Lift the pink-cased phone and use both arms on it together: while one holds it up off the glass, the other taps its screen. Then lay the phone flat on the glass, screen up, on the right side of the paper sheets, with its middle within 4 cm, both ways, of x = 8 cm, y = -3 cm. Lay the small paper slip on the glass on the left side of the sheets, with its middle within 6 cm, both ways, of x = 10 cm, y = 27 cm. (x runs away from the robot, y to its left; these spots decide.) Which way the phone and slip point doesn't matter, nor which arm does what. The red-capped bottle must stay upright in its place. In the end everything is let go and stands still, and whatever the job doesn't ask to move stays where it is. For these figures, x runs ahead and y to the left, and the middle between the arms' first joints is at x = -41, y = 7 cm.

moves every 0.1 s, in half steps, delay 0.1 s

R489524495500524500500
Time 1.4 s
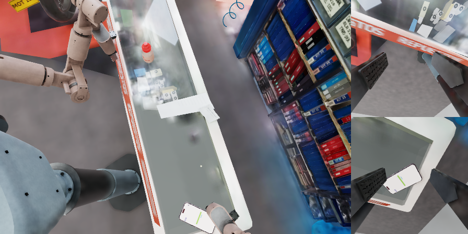C575 R543727211500600500558500418082e517695170 L426729387500600503559502419082e406696341

R476550489500548500500
R466560487501566503500
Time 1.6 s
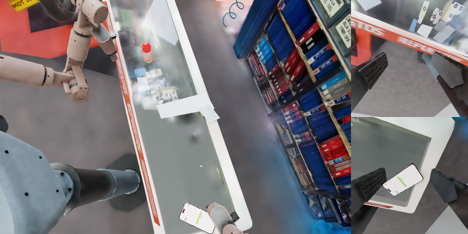C575 R541731210501600500542499409082e514698170 L426729387500600503559502419082e406696341

R461560483501580503500e448550484
R461540486499582502500e458538491
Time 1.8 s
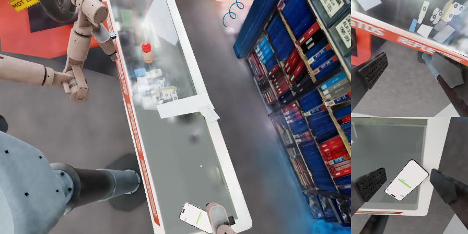C575 R538737209501600500511500401082e509704169 L426729387500600503559502419082e406696341

R467522485499580502500
R474518492502566501500
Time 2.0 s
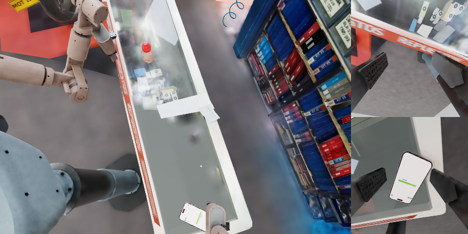C575 R534739208500600500479500402082e507706166 L426729387500600503559502419082e406696341

R481524489499546502500
R489516491499522502500
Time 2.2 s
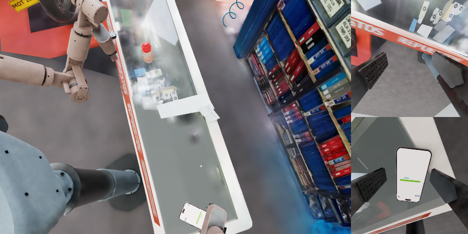C575 R533741207501600500461500408082e507705161 L426729387500600503559502419082e406696341

R495506497e506496484
hold
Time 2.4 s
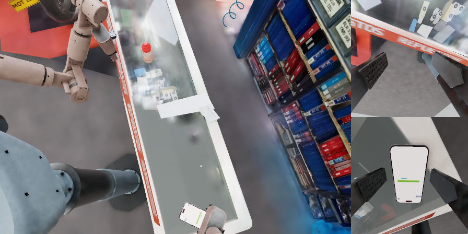C575 R532742206500600501459501409082e508705159 L426729387500600503559502419082e406696341

hold
hold
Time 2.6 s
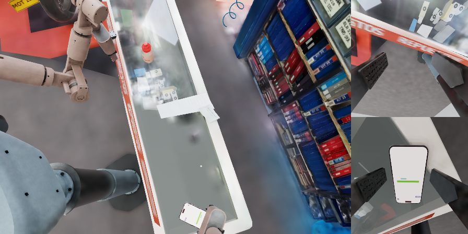C575 R532742206500600500459500409082e508705159 L426729387500600503559502419082e406696341

hold
R498510499
R499520497497502501500
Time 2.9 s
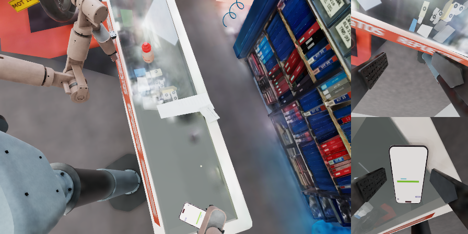C575 R532743207500600501459501409082e508705158 L426729387500600503559502419082e406696341

R498522499
R497518501e507492476
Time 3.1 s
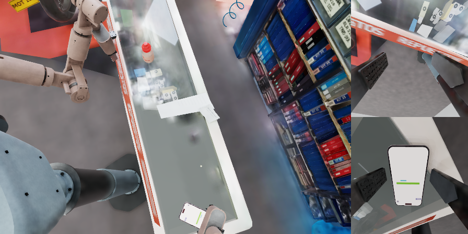C575 R532745206500600500459500409082e507705157 L426729387500600503559502419082e406696341

R498516499e513488470
R501514496
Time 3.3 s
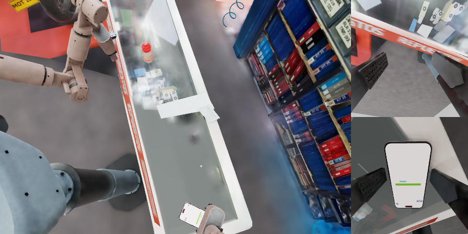C575 R532747206500600500459500409082e508705155 L426729387500600503559502419082e406696341

R501512498
R498510499
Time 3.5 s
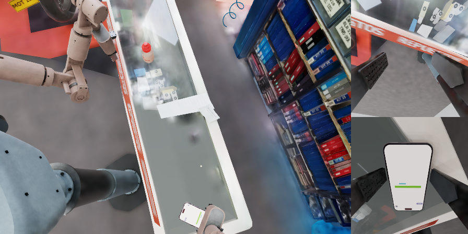C575 R532748207500600500459500409082e508705154 L426729387500600503559502419082e406696341

R498504499e506494487
Re508492488
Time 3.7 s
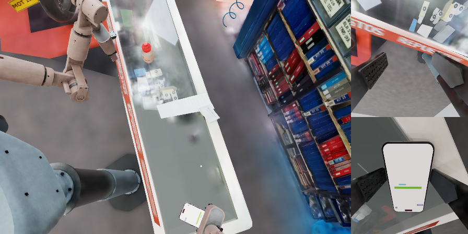C575 R532748207500600500458500409082e508704154 L426729387500600503559502419082e406696341

hold
hold
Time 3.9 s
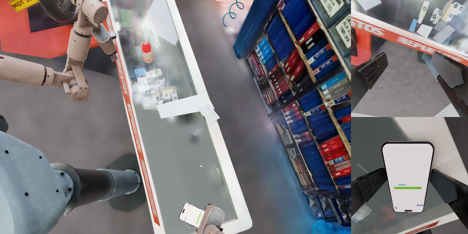C575 R532748206500600500459500409082e509704153 L426729387500600503559502419082e406696341

hold
R500500500500500500481 L530494477499508497460
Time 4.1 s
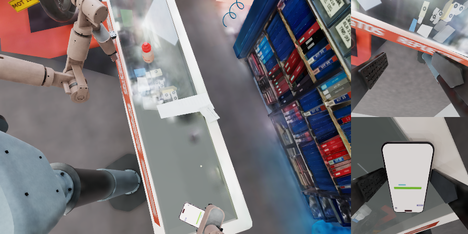C575 R532748206500600500459500409082e509704153 L426729387500600503559502419082e406696341

R500500500500500500481 L560488454499516494460
R500500500500500500489 L585482431497524491460
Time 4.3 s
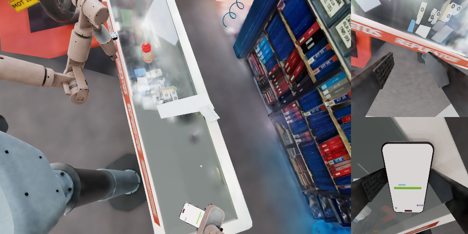C575 R532748207500600500459500409075e509704153 L431728382502600502555501416046e408695338

R500500500500500500489e512488486 L600480420495528489460
R499466504500500500489e529474500 L605478416495530489471
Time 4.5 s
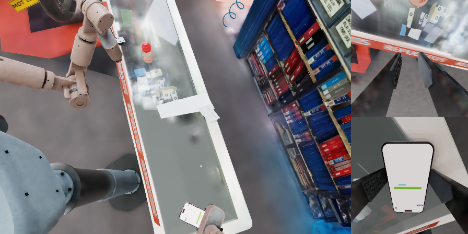C575 R532748207500600500458500409075e510703152 L442726375506600500546498411012e411693334

R499430509 L606478414497530491489e513488499
R494436559 L603478418497532491500
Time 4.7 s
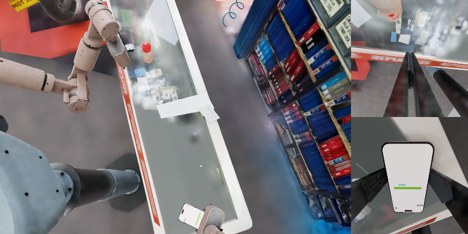C575 R531742207499600499458498409075e513700155 L453723365510599498537494407000e413691332

R488456608501496498490 L601480418498532489500
R481472629503494499490e516468609 L597480413499530487500
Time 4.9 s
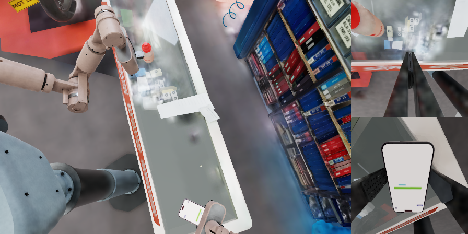C575 R530738217500600499459499409075e515697164 L464721357513599496526492404000e415689333

R479482633e506464605 L593482408499532487500
R481486629 L577486395499532480500
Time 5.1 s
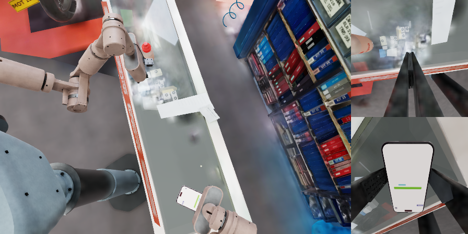C575 R528736230500600499460499409075e516694176 L474720348518598494514491401000e416688333

R479486633501496498490 L561490384500532476500
R476484636501494498490 L547498375501532474500e478534490
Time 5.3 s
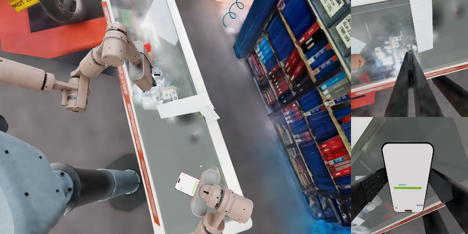C575 R526735244500600499460499408075e514691187 L481718336526596491502490400000e415689332

R476484633 L541500371503532471500e474540485
R476486633502496501490 L536502370501532469500
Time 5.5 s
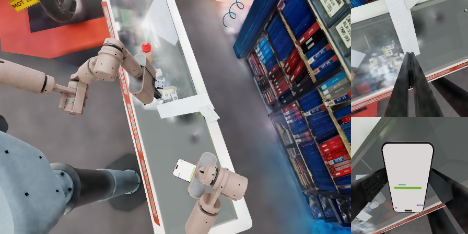C575 R524734257500600499461499408075e512686198 L487717323535593489489492401000e413693330

R477486631 L536502370500530471500
R479486614 L544506373502528472500e482524488
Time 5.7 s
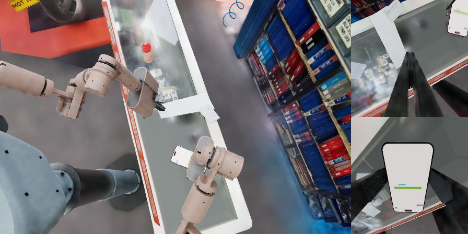C575 R522733271500600500462499408075e508680209 L491718309544588484477494403000e411696328

R481486596501496498490 L552508379502528472500e488516499
R488490554 L560518415501518484500
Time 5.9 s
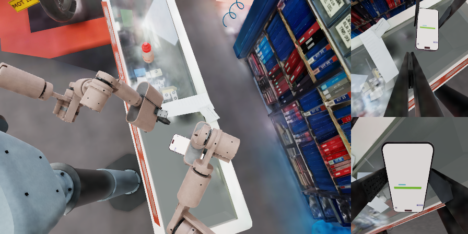C575 R520732281500600499463499407075e505674216 L497718296552583479467497406000e409698326

R495494518 L563528446501506496500
L539514473e515484510
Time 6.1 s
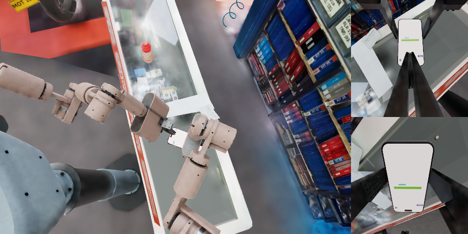C575 R520732283500600500464500407075e504672219 L504721290553582478465498406000e410698326

L512502493e506492513
hold
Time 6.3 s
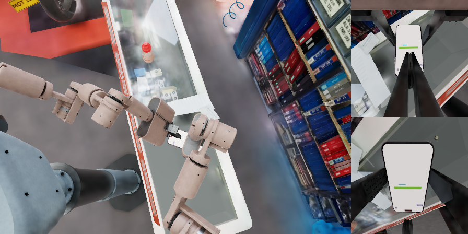C575 R520732283500600500464500407075e504672219 L505721289553582478465498407000e411696326

hold
hold
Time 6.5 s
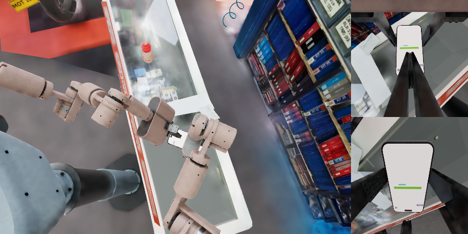C575 R520732283500600500464500407075e504672219 L506721289553582478464498407000e411696327

L497518501
L500534500
L499540502e486508532
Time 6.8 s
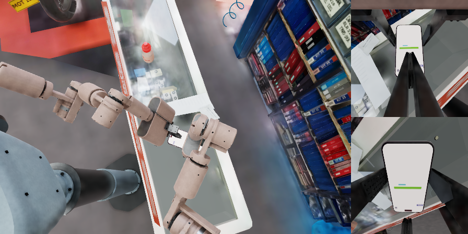C575 R520732283500600500464500407075e504672219 L505724289553582478464498407000e410697328

L497536501e490506537
L499528504
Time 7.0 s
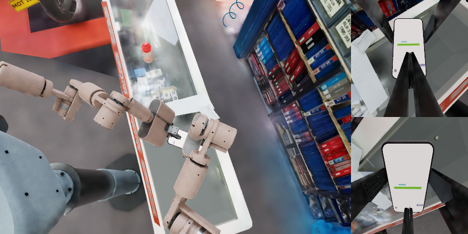C575 R520732283500600500464500407075e504672219 L505728289553582478465498407000e409698330

L499520502
L500510500
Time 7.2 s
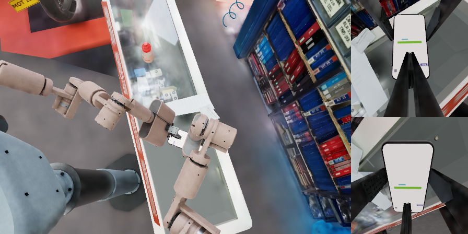C575 R520732283500600499463499407075e504672219 L506729289554581478464498407000e409698331

Re508496496 L500504500e498498511
Re509496494 L483476508e502494518
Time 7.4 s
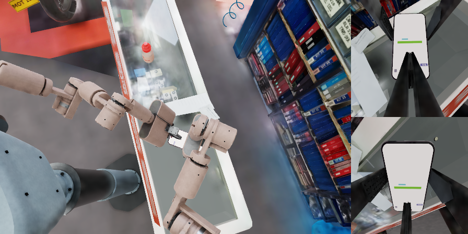C575 R520732282500600499464499407075e504672219 L506730289554582478465498407000e408698332

L468448515
R501526498 L462450549501492510500
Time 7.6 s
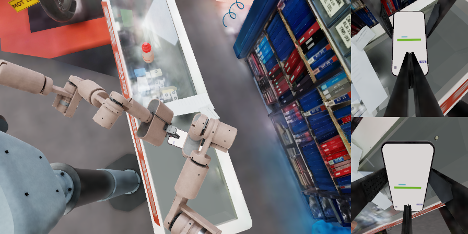C575 R520731283500600500464500407075e504672218 L502726290553582478464498407000e409697334

R499552497 L460458581501486517500
R498570499 L467474603500480522500e516460559
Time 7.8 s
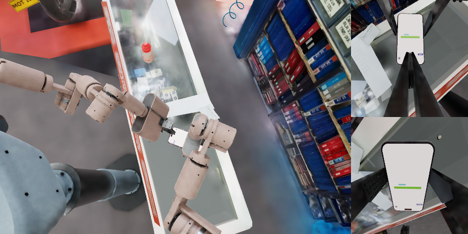C575 R520736284500600501464501407075e504674218 L497721299548586481469496405000e411694338

R499580497 L470488613499476526500e516452566
R498554496 L471490618501478527500
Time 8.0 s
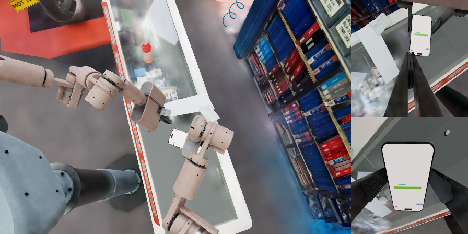C575 R520744284500600500464501407075e503677217 L494720310541590484478493403000e412690343

R497528498 L474490615499478526500
R500514500 L478492598499480523500
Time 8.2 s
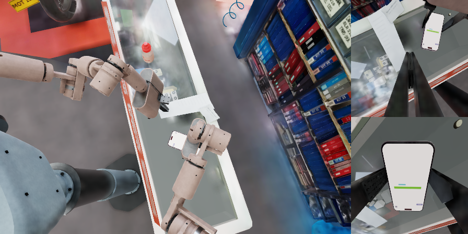C575 R520747283500600500464500407075e502678216 L491719322533594487487491401000e413686348

R500510500 L481492581499482519500e505456549
R500506500 L491494542499490509500e501472534
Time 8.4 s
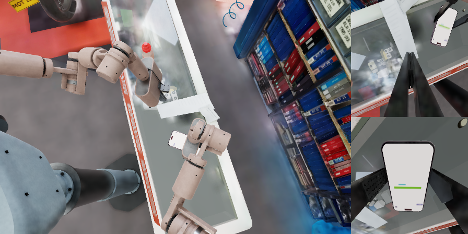C575 R520748283500600500464500407075e502678216 L488719330527596489495490401000e414682353

L497496515
hold
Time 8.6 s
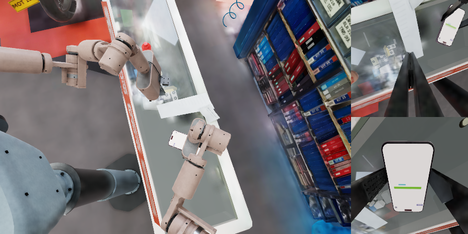C575 R520748283500600500464500407075e502678216 L488718333526596489496490401000e414680355

hold
hold
hold
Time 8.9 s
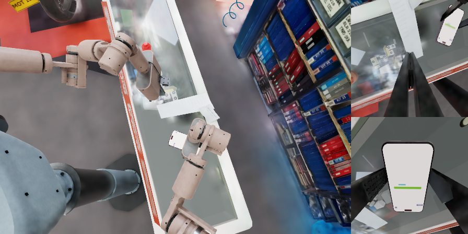C575 R520748283500600500464500407075e502678217 L488718333526596489496490401000e414680355

hold
R500498500500500500514 L482502517501496503540
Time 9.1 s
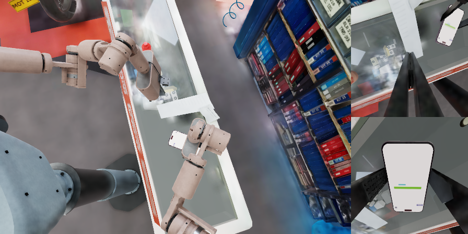C575 R520748283500600500464500407075e502678216 L488718333526596489496490401000e414680355

R501498498500500500508 L462504535501490506540
R503468502504490501500 L444506551502486508540
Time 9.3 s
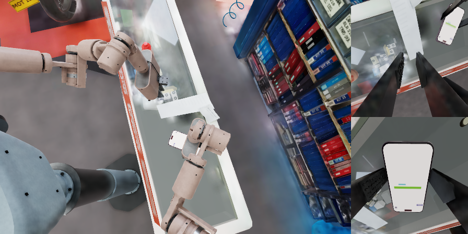C575 R520748283500600500464500407081e502678216 L484718335525596490499490400040e412681357

R508440510508482498500 L434508562502484511540
R522452524516458494500 L430508564502482511527
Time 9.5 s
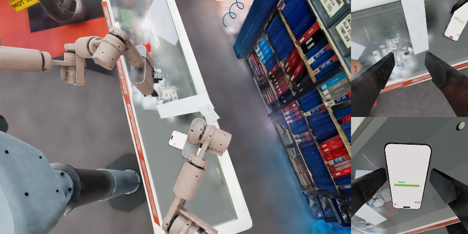C575 R520743284500600503470503405081e504677215 L477719342521597492506491401074e409682359

R531474533524434492500 L430508564501482510508
R534484535527430492500 L430508564501482510500
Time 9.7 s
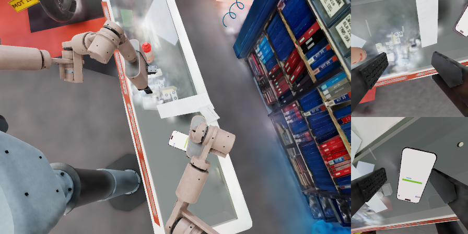C575 R523739288501599512496512401081e507677212 L470720348518598494513492401082e406684363

R534486532527430492500 L429508566502482511500
R533486534527430492500 L430508564502482511500
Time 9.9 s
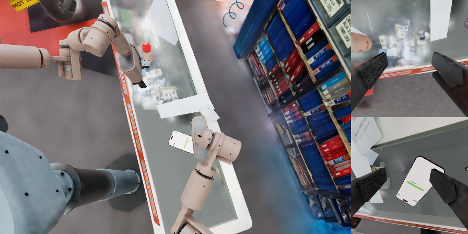C575 R527737292500597523524522405081e510678208 L463720355515599495520493402082e402686366

R535486533527432492500 L428508567502482511500
R537488532528434487500 L427508566502482511500
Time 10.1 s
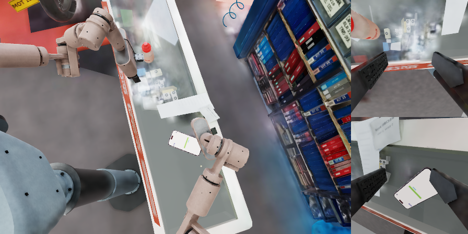C575 R530737296496595532550530419081e513678205 L455721361511599497526494404082e398687369

R537488532528436483500 L428508565501482510500
R536496529531438475500 L428508565501482510500
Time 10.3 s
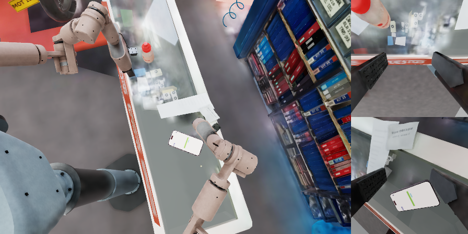C575 R533735299493591540571533438081e515678202 L448722368507600498533496406082e394688372

R535500526533442469500 L430506564502482511500
R535504523534442467500 L440506556502484508500
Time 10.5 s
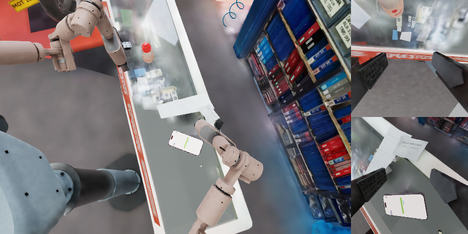C575 R537735303493586550587530461081e516679198 L440723374503600499539498408082e390688375

R534504525534442467500 L450504546503488507500
R535504523534444467500 L472502524502494504500e471490529
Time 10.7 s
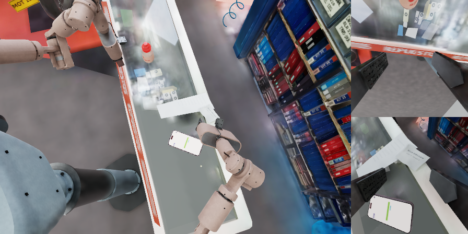C575 R541735306491580559597520487081e517681195 L435723379501600500543499410082e386688378

R534504525533444469500 L493502507e481484525
R523514534524458478500
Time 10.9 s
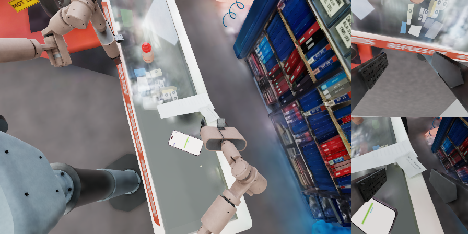C575 R544736308487574566599507512081e517682195 L434724380500600500544500410082e384687380

R510524543516474487500
R500512529508488496500
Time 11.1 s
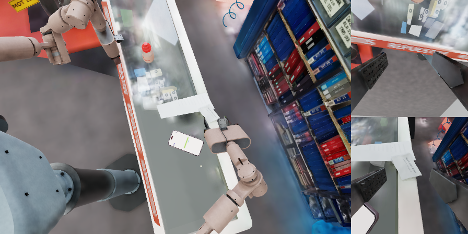C575 R546739312484571569597500523081e516680199 L434724380500600500544500410082e384687380

R497498512 Le494494508
R499496502 Le494492508
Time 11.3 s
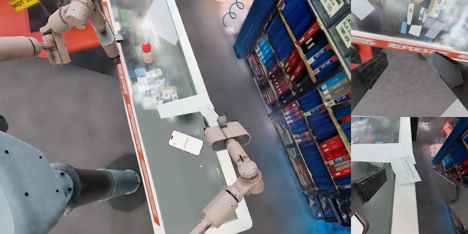C575 R546739313484570570597500523081e516678201 L434724380500600500544500410082e384687381

hold
hold
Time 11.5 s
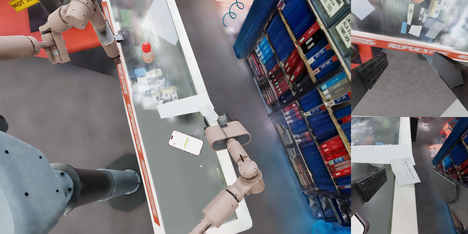C575 R546739313484570570597500523081e516678201 L434724380500600500544500410082e383686381

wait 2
R494510508
R489520517
